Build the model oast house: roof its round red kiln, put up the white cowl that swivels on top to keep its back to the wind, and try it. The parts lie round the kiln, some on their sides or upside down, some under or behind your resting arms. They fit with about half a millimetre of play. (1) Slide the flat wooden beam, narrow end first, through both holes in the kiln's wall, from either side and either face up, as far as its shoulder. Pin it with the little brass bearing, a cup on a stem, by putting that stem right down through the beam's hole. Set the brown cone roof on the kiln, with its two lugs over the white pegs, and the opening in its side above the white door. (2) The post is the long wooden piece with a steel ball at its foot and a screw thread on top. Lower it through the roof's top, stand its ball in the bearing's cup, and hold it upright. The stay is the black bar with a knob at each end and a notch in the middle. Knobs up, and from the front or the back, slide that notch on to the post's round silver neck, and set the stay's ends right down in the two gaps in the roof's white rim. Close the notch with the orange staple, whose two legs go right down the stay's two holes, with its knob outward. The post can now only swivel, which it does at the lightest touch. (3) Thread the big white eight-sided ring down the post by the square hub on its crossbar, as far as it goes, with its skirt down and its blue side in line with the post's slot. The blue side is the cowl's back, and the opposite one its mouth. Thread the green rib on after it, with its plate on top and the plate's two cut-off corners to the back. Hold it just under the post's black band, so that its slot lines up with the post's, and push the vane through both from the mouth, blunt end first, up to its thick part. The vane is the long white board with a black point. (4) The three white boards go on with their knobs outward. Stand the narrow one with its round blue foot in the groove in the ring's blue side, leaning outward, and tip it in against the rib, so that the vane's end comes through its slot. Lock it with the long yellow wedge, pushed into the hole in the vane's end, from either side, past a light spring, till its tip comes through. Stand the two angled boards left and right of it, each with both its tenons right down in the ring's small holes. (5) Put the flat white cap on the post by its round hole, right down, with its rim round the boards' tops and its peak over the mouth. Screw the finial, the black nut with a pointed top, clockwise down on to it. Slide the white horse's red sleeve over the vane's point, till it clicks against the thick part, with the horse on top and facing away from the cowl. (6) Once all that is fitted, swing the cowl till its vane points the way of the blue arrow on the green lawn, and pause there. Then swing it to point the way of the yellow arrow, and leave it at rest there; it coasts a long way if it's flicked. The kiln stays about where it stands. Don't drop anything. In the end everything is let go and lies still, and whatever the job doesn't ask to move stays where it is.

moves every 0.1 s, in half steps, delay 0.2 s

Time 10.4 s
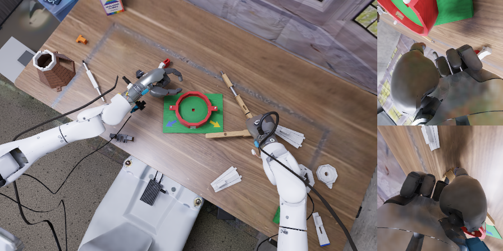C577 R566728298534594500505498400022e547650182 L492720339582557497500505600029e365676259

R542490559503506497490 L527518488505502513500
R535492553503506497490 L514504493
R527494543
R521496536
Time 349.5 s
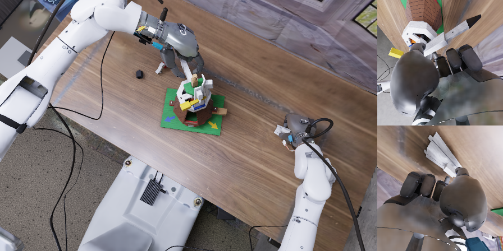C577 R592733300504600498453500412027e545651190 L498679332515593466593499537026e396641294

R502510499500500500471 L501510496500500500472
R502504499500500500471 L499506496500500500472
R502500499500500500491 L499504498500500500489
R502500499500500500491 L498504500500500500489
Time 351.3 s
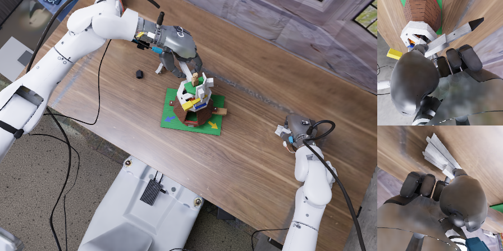C577 R588726298500600505449504414012e546652179 L497680331520593469586499552013e387651290

R434490458517510514491 L490500490498480500490
R432482464519510515491 L492500490498478500490
R436484465517508514491 L492500490500480500490
R436486465517508514491 L493500488500480500490
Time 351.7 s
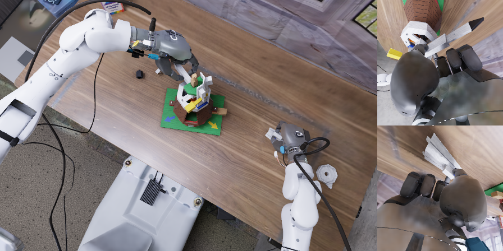C577 R577723292491598518443510418012e544654164 L496680331525593472578499563013e381657285

R434482464519510515491 L493500488500478500490
R436484465517510514491 L495500487498480500490
R436484465517510514491 L493500486498480500490
R434480466519510517491 L493500486498478500490
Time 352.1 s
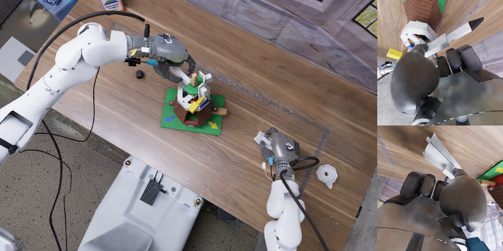C577 R565719286483593532437514424012e541655150 L494680329528593476567498574013e377662281

R437484469517508514491 L495500487498480500490
R437482471517510514491 L497500485498480500490
R433478472519512517491 L498500483500478500490
R438478475517508516491 L500500484500480498490
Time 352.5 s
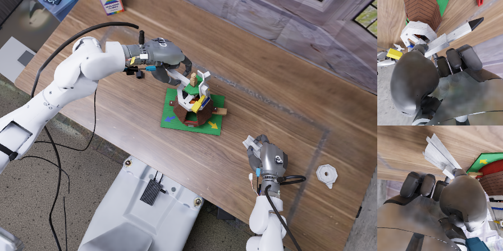C577 R554714281478586545430518431012e535656139 L493680328532593481555499584013e376666276

R438478477517508516491 L500500482499482498490
R437470479521512517491 L500502482498480500490
R440476482517510516491 L500500482498482500490
R442474485517510516491 L503500480498482500490
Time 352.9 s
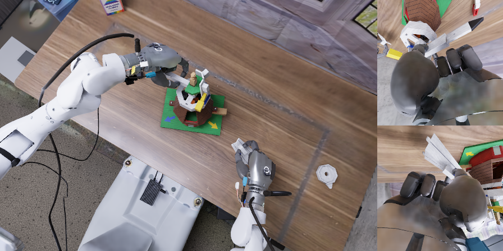C577 R541709277472576559423519439012e527659131 L492680327535593487541498591013e377670273

R441464490521512515491 L503502480498478500490
R442470493519510515491 L505502481498482500490e512500503
R439472496517508516491e463516483 L505502479496482499490e512494509
R438464500519510517491e460518489 L502500482498480500490
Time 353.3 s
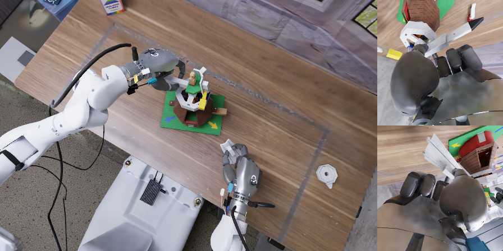C577 R531702275470565570417519447012e517663125 L491680325537593492526498597013e380671271

R440464503519508517491 L504500482498482500490
R442464509519508517491 L505502487498492500490
R445458516519510517491 L506502491
R445456518519510517491 L503500495
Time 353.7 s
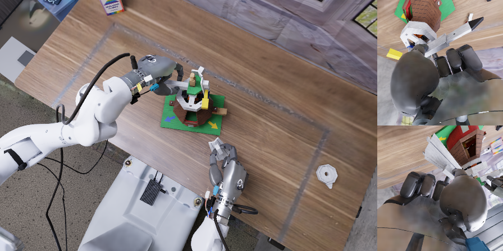C577 R521695276470552580412517456012e509668124 L491680323537593497514498599013e382671272

R449450523519508515491 L503500495
R450448530519508515491 L503500495
R451444534519508515491 L503500497e496492509
R466466521512506511491 Le496492509
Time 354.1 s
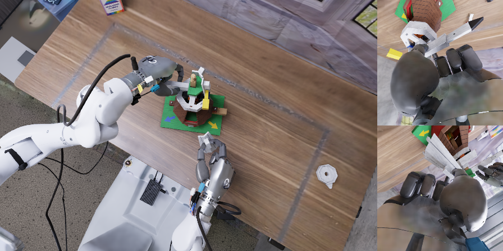C577 R511686280471538588408513464012e501673127 L491680323537593496514498599013e383671272

R471466526510504509491
R471456536514506511491
R463444545518508512491
R475466529510506509491
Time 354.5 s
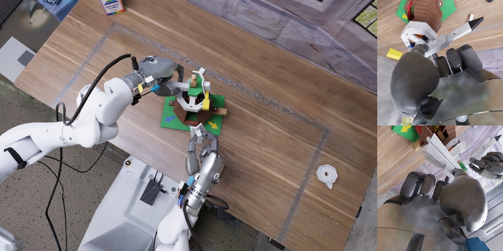C577 R505679286473527592405509469012e494679133 L491680323537593496514499599013e382670273

R478470532508502508491
R485466538507504506491
R485462540509504506491
R488468532507504506491
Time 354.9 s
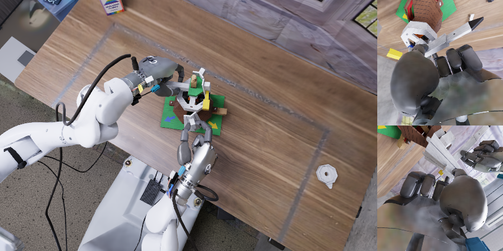C577 R500670294475519595404506474012e488684142 L491680323537593496515499599013e382670273

R492478527505502505491
R497484524
R502490519503502503491
R502494517
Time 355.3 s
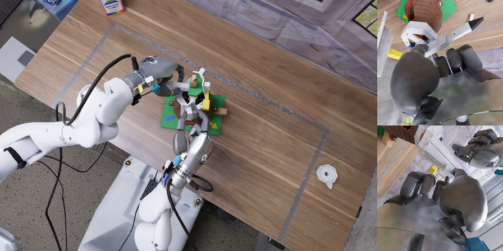C577 R499666298476515596403504475012e486686148 L491680323537593496515499599013e382670273

R503494515
R503494515
R503494515501500502491
R503496515
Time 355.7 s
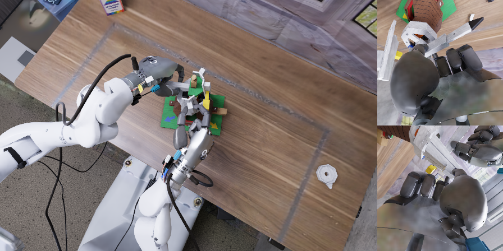C577 R500665301477514596403504476012e485687152 L491680323537593496515499599013e382670273

R502498509
hold
hold
hold
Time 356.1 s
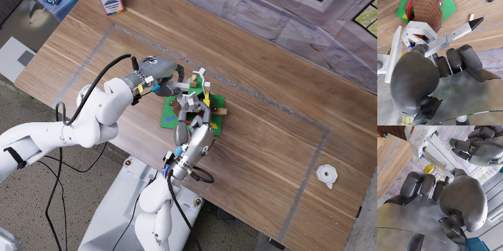C577 R500665303477513596403504476012e485687154 L491680323537593496515499599013e382670273

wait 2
L500500500500500500519
L500500500500500500519
L500500500500500500514
L499496504
L499498504
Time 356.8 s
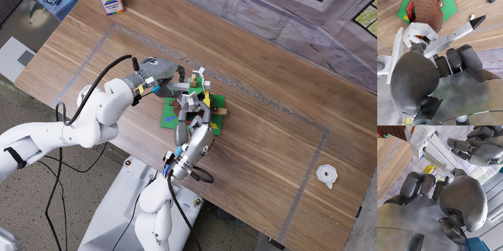C577 R500665303477513596403503476012e485687154 L491680322537593495515499599026e382670273

L499498504
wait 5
R504502507
R511504515500498500491
R509502512
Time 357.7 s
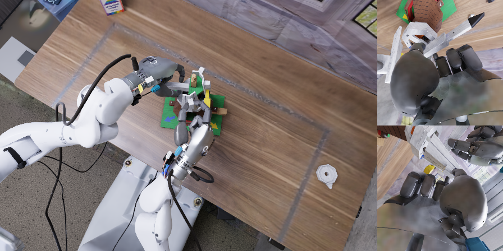C577 R501665304476513596403503476012e486688155 L491680322537593496515499599027e382670273

R510500510
R510502510499498498491
R510502510498496500491
R512502511
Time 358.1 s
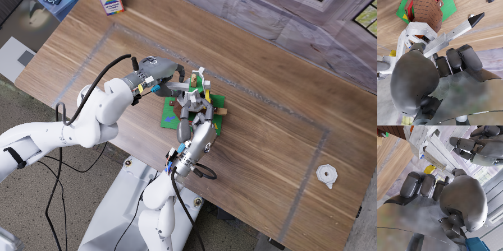C577 R502666306475514596403503475012e487688156 L491680322537593496515499599027e382670273

R512502511
R512502511
R506502508
R503500503
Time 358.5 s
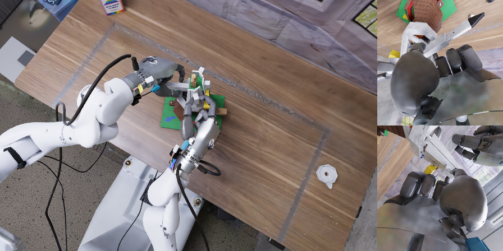C577 R504666308474514596404503474012e488688158 L491680322537593496515499599027e382670273

hold
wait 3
R500502500
R500504500502498499491
R500508500
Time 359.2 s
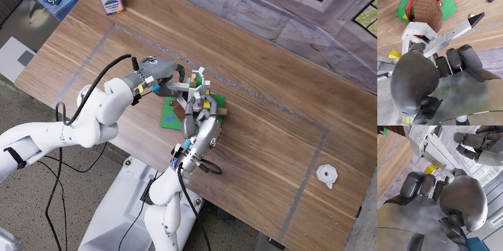C577 R505666309474514596404503474012e489688158 L491680322537593496515499599027e382670273

R502512499
R500512498
R500512498
R500512498
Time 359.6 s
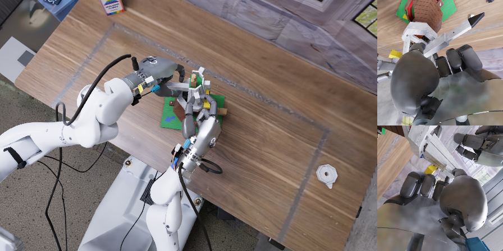C577 R505667309473513596404504473012e489688158 L491680322537593496515499599027e382670273

R500514498
R500514498
R500516498
R500516498
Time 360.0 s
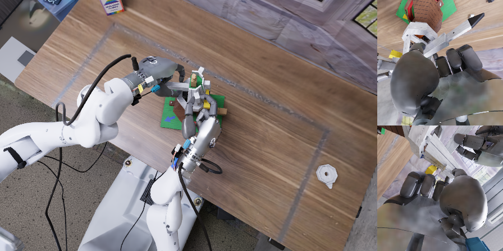C577 R505667309473512596404504473012e489688158 L491680322537593496515499599027e382670273

R500518498
R500500500500500500491
hold
hold
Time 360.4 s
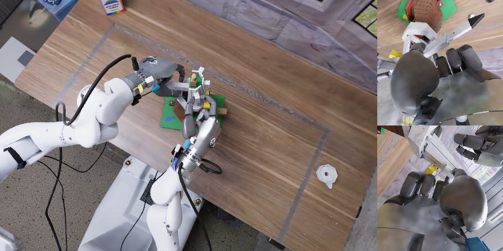C577 R505667309473512596404504473012e489688158 L491680322537593496515499599027e382670273

hold
R500498498
R500494498
R500494498
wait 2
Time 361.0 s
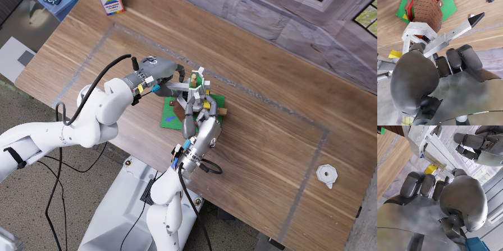C577 R505666309473512596404504473012e489688158 L491680322537593496515499599027e382670273

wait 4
R500502500498500500491
hold
R500500500498498500491
R500502500
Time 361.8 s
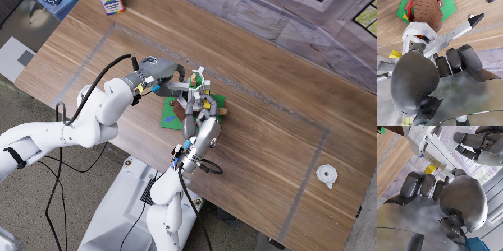C577 R505666309474513596404504473012e489688158 L491680322537593496515499599027e382670273

R502504500
R500506502
R500510502
R500512500
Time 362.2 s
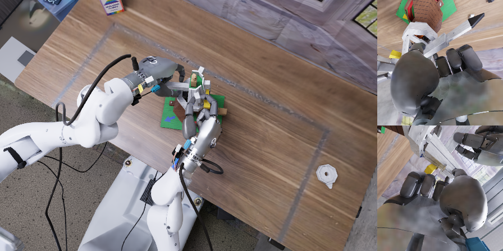C577 R505666309473513595404504472012e490688158 L491680322537593496515499599027e382670273

R498514500
R500514500
R500512502
R500508500
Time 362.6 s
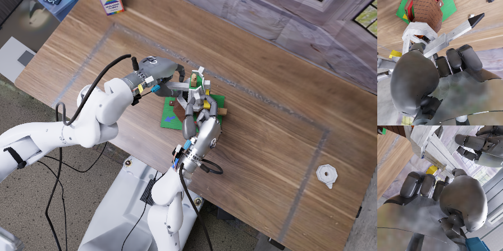C577 R505668309473513595404504472012e490688157 L491680322537593496515499599027e382670273

R500508500
R500508500
R500510500
R500508500
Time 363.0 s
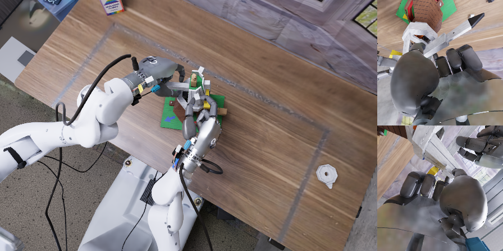C577 R505669309473513595404504472012e490688157 L491680322537593496515499599027e382670273

R500508500
R500508502
R500508502
R500506500
R500500500
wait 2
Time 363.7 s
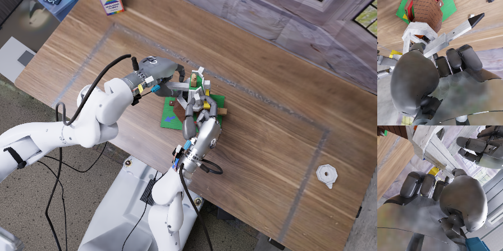C577 R505669309473513595404504472012e490688157 L491680322537593496515499599027e382670273

hold
hold
R500500500502500500517
R500500500502500500517
R500500500500500500511
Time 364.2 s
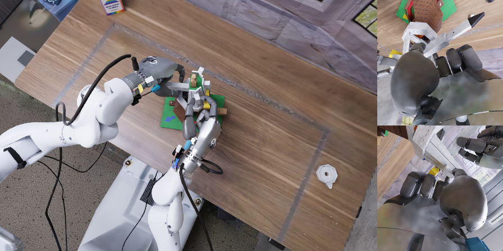C577 R505669309473513595404504472012e490688157 L491680322537593496515499599027e382670273

R500496500
R498494500
R500496500
hold
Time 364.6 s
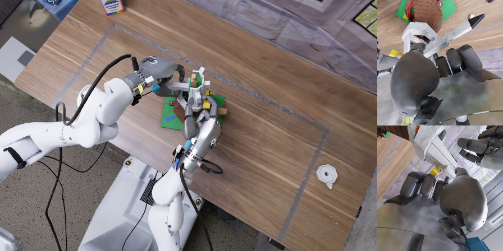C577 R505670309473514595404504472023e490688157 L491680322537593496515499599027e382670273

hold
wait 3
R505496479 L494484501
R512492458 L487470501
R531502446496500499500 L482450506
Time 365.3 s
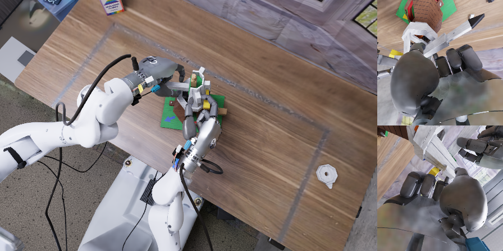C577 R505669307473513595404504472023e490687155 L491680322537593495515500599027e382669274

R547512447490500498500 L480442508
R549514456490502498500 L482446508
R555516466488502497500 L490468506
R560524471486502497500 L497486503e492484515
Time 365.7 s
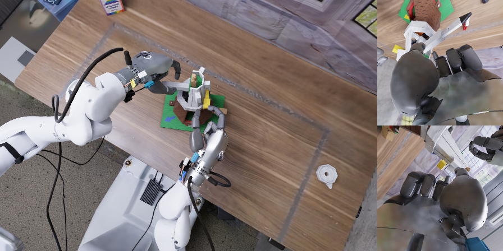C577 R512670298473517595404504472023e493685146 L487671322537593495515499599027e381666277

R570526471485504494500 Le493486513
R543516481490502498500 L500496502
R543516481490502498507
R552522479486500497507
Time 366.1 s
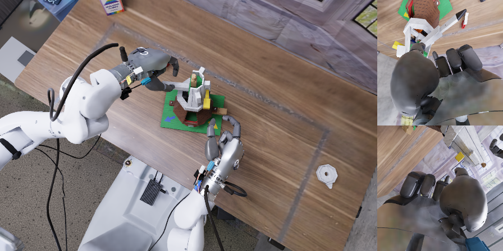C577 R523674293475526593404503473023e497682141 L487670323537593496515499599027e380664280

R570526473485502494500
R547514482491502496500
R545518482490502498507
R554526480486500499507
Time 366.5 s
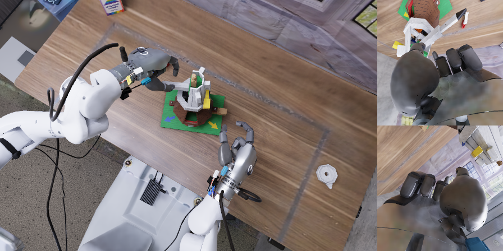C577 R534678289476535591404503473031e502679138 L487669323537593496515499599027e380664280

R572530474484502496500 Le494490509
R550518481491502496500 Le494490509
R546520480488502497508
R552526479486502499508
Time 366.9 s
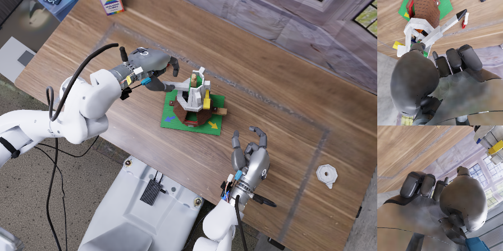C577 R544683285477543587404502473037e506677136 L487669323537593496515499599027e380663280

R570528473484504496505
R547520482488502497500
R547520482488502497508
R554524478486500497508
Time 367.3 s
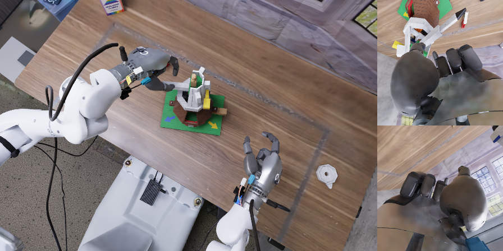C577 R553687282479550584403502474042e510674135 L487669323537593496515499599027e380663281

R572528474484502496500
R547516482490502498500
R545518482490502498507
R554522480486502497507
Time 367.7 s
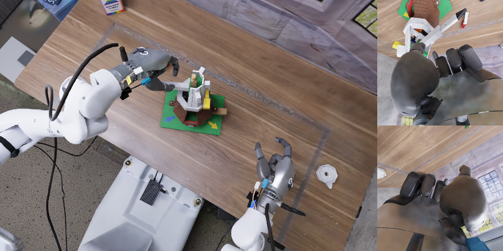C577 R563691278480557579403501475049e514671134 L487669323537593496515499599027e380662281

R572526474485502494500
R547514484490502498500
R547516482490502498508
R554522482488500497508 Le494492507
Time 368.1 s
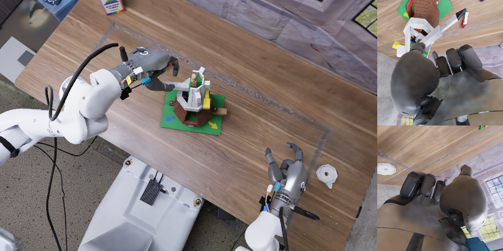C577 R573695274482564574403501475055e519668133 L487669323537593496515499599027e379662281

R572526474484502496500 Le494492507
R547516482490502498500
R547514484490502498508
R554522482486502497508
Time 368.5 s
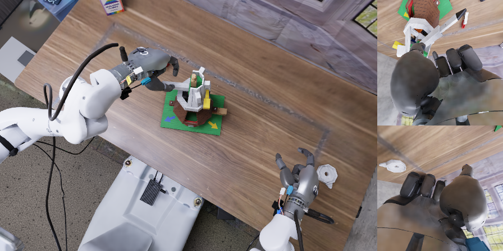C577 R583700270483571569403501476062e523665134 L487669323537593496515499599027e379662282

R569526475484502496500
R547514484490502498500
R549514483490502498508
R556522480488500497508
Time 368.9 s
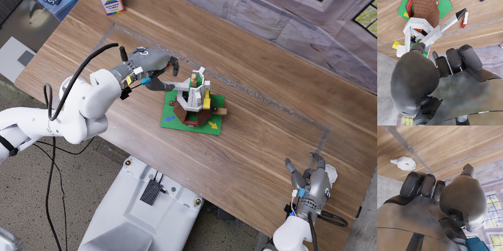C577 R593704266485576563403501476069e528662136 L487670323537593496515499599027e379661282

R569528475484502496500
R543520483488502497500
R542516485490502498507
R552524481486500497507
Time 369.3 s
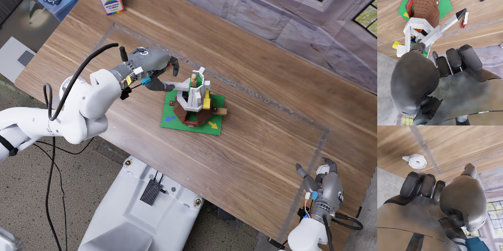C577 R604708262487582556403501477076e532659138 L487669323537593496515499599027e379661282

R568530473484502496500
R545518484490502498500
R543518483490502498500
R552524481486500499500
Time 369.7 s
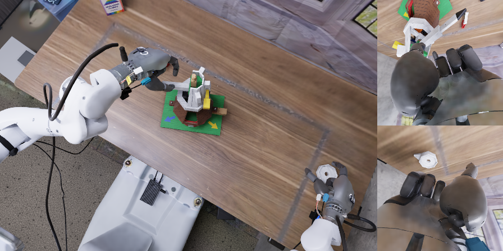C577 R614712258489586550402501478082e536656142 L487669323537593496515499599027e379661282

R563526476484502498500
R544516486490502498500
R536514488492500498500
R531516489492500498500
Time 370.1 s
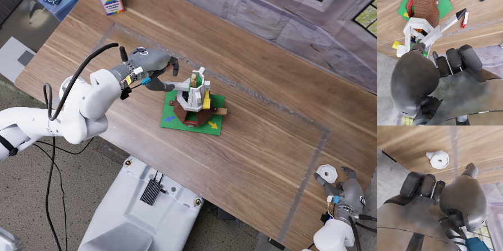C577 R623716255491590542402500478082e540654146 L487669323537593496515499599027e379661282

R534514487492502498500
R525512491494502499500
R520508492494500499500
R516508493
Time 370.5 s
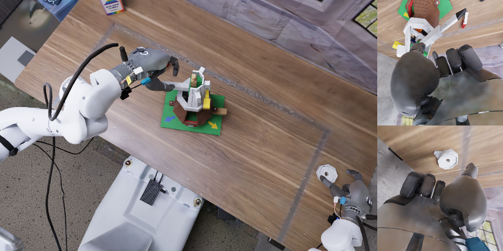C577 R629718253492592538402501479082e541653149 L487669323537593496515499599027e379661282

R516506493496500499500
R514508493
R513506495496500501500
R513506495
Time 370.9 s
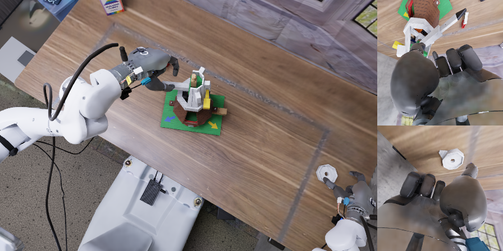C577 R632720252493593536402501478082e542653151 L487669323537593496515499599027e379661282

R509502498
R504502499
hold
hold
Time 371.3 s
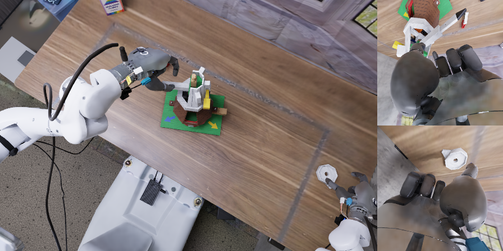C577 R634720251493594534402500478082e543652152 L487669323537593496515499599027e379661282

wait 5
R498530501
R495554505
R490564506498502500500
R495542505
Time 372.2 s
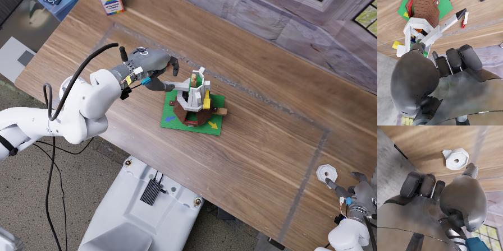C577 R634725251493594534402500478082e543654154 L487669323537593496515499599027e379661282

R496528507
R500526508
R496528509
R496522507
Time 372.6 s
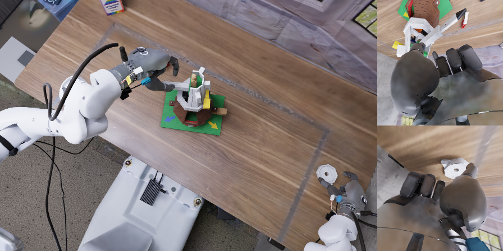C577 R633732252494594533402501479082e541657157 L487669323537593496515499599027e379661282

R498516508
R499516506
R499510506
R499510504
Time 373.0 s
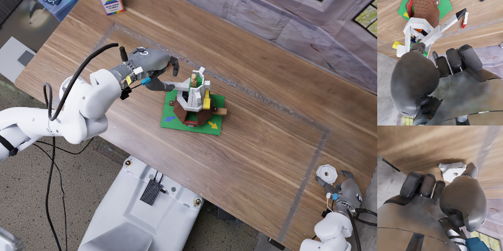C577 R633736254494594533402501479082e541659160 L487669323537593496515499599027e379661282

R499510506
R497512505
R497508503501500502460
R500504502502500500460
